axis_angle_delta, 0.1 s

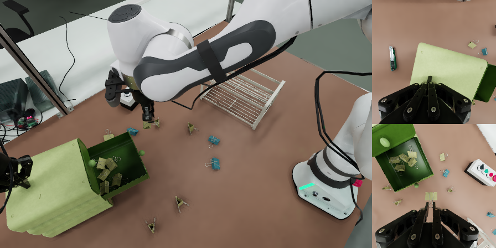R 524 -194 225, 0 0 -100, 78 -63 1, 15. L 582 196 234, 0 -1 -100, -1 -100 1, 0. Camera 153 3 780, 40 -39 -83, -70 -72 0

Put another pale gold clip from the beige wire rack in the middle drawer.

right position: 2.2 6.4 -0.4; rotation: 0.07 0.10 0.99 3.5; gripper: 0.0
left position: 0.0 0.0 -0.9; rotation: -0.20 0.98 -0.06 0.3; gripper: 0.0
